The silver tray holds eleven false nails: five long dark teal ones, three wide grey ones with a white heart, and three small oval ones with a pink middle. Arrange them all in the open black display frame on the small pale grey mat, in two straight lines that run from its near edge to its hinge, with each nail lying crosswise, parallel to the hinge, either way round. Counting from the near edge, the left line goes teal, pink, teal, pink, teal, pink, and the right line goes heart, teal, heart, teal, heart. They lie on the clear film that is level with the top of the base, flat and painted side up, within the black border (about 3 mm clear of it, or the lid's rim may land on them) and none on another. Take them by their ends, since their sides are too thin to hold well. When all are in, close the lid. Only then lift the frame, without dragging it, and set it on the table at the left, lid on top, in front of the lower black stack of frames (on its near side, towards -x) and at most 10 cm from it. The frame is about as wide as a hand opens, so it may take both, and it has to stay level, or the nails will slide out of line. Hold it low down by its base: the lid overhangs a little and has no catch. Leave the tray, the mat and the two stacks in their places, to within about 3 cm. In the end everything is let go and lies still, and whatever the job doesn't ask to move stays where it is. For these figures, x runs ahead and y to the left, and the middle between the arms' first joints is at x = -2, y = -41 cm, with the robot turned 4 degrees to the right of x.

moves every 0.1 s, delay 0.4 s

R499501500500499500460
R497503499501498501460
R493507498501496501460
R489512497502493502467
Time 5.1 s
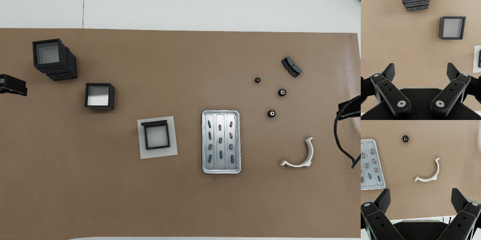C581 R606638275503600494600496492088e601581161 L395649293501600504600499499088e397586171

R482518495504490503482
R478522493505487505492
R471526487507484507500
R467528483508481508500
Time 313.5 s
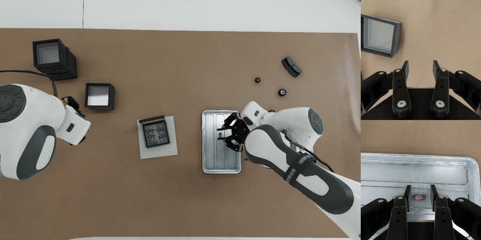C581 R541720273447585498497500600031e604591188 L426690279499600504522504403044e402585166

R501500498
hold
hold
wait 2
R501502500
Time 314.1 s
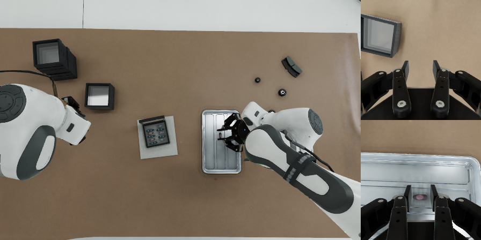C581 R541721273447585498497501600031e604591188 L426690279499600504522504403044e402585166

R501505500
R501506500
R501508501
R500509502
R500509504
R500509504
R500508505
R500507505
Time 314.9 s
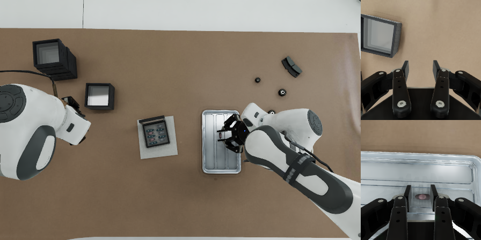C581 R541721272447585497496501600031e604591188 L426690279499600504522504403044e402585166

R500506505
R500505505
R500505505
R499504504
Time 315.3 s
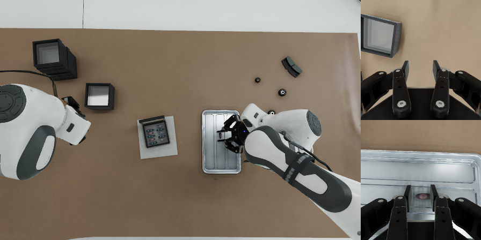C581 R541723272447585497497501600031e604592189 L426690279499600504522504403044e402585166

R499503503
R499502502
R499500502
R499500502
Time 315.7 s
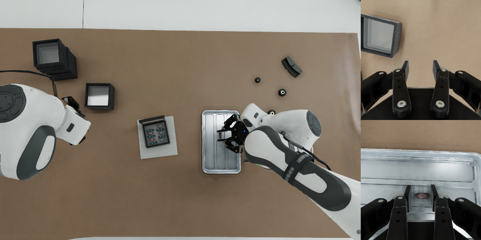C581 R541723272447585498497501600031e605592189 L426690279499600504522504403044e402585166

R499500502
hold
hold
hold
hold
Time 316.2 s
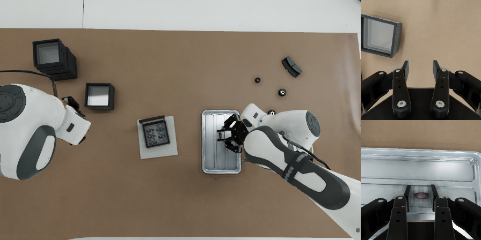C581 R541724272447585498497500600031e605592190 L426690279499600504522504403044e402585166

hold
hold
hold
R500500499499500500469
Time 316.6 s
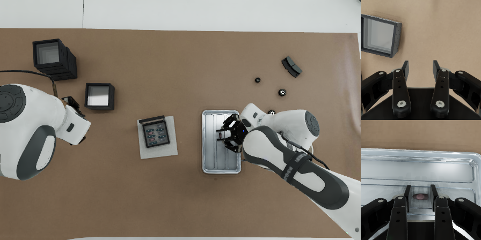C581 R541724273447585498497500600031e605592190 L426690279499600504522504403044e402585166

R500500499499500500469
R500500499499500500470
R500500499499501500479
R500500499499501500479
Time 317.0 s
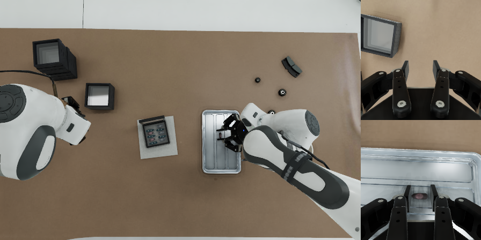C581 R541724273447585498497500600030e605592190 L426690279499600504522504403044e402585166

R500500499499501500479
R500499499
R500497500
R500496500
R500495500
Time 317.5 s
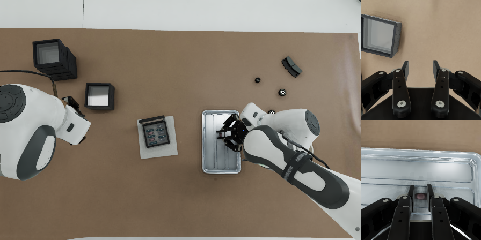C581 R541724273447585498497500600021e605592190 L426690279499600504522504403044e402585166

R499492499
R498489499
R497484499
R497480498
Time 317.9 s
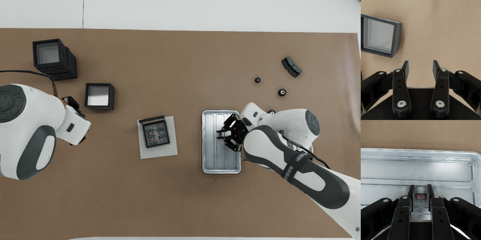C581 R541724273447585498497501600021e605592190 L426690279499600504522504403044e402585166

R495476496501501498490
R494473494501502495490
R491471491501506491490
R488470488501509487490
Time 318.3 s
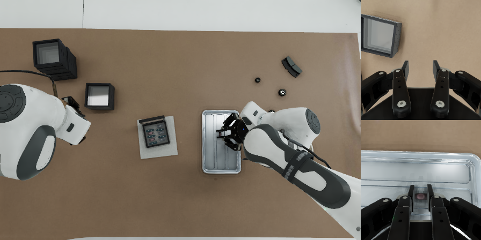C581 R540722274447584498497501600021e604592190 L426690279499600504522504403044e402585166

R485472486500513483490
R484476485500517480490
R483481486500520479490
R482484488500521480490
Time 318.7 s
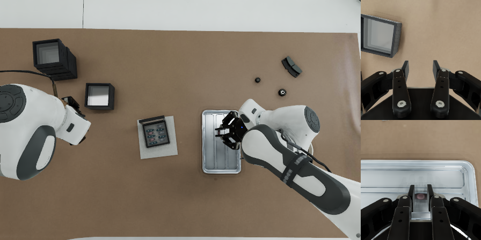C581 R537717274450587499502503600021e602591187 L426690279499600504522504403044e402585166

R479486491500522482490
R475486496499522485490
R471486499498522489490
R468486502497521491490
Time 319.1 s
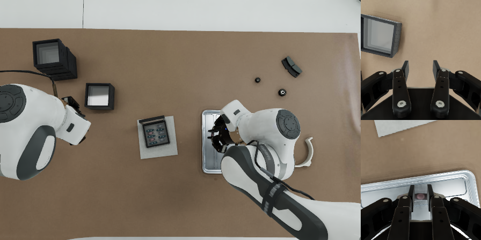C581 R529713271469595503521504598021e595588182 L426690279499600504522504403044e402585166

R463490505497521494490
R460493507497521496490
R457496508498522499490
R456497508499522501490
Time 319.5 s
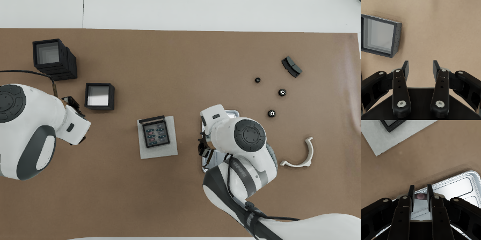C581 R521710270485599507543500590021e591589182 L426690279499600504522504403044e402585166

R457497508500521502490
R458495507501521503490
R459494507503521503490
R461493506504522504490
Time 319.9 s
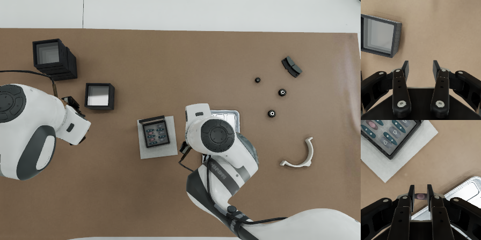C581 R509709271490599508563500577021e586592186 L426690279500600504522504403044e402585166

R463492505506522505490
R464491504508522506490
R467491503510521507490
R470492502512520507490
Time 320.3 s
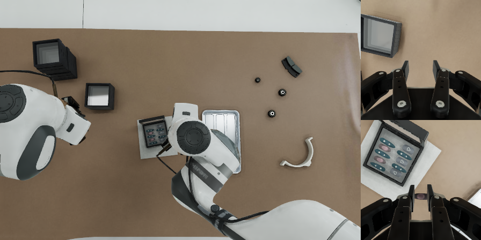C581 R498709273491599513580500560021e582595189 L426690279500600504522504403044e402585166

R473492501513519507490
R476493500514518507490
R479495499515516507490
R481497499516515507490
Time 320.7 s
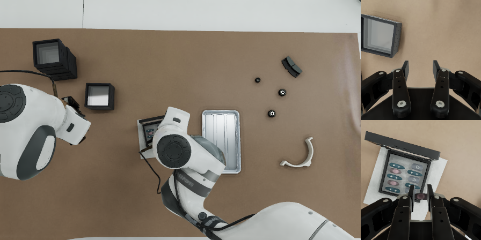C581 R489708274491597524592499540021e577596189 L426690279500600504522504403044e402585166

R484500498517511506490
R486502498517509506490
R488504499517505506490
R489506501517502506490
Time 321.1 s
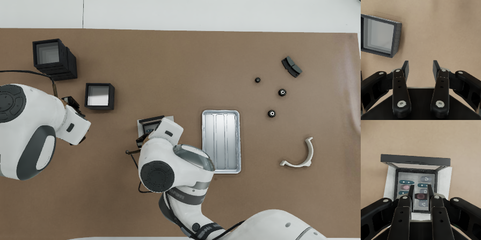C581 R482708276493591542598498521021e572597187 L426690279500600504522504403044e402585166

R491508502516498506490
R492508502514497505490
R494505500509497504490
R495503499507496503490
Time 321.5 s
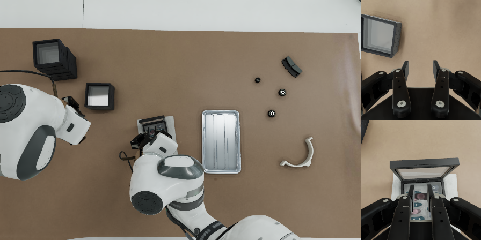C581 R479710278494580560599498513021e567599185 L426690279500600504522504403044e402585166

R494500500506496503490
R494499500506496504490
R493500500506496504490
R493502500506496504490
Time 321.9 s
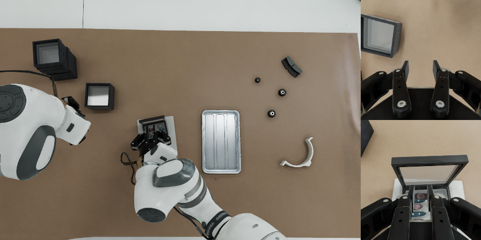C581 R477714279491570571599498515021e563601185 L426690279500600504522504403044e402585166

R493501499504497503490
R494500499502498503490
R494496499
R494494499
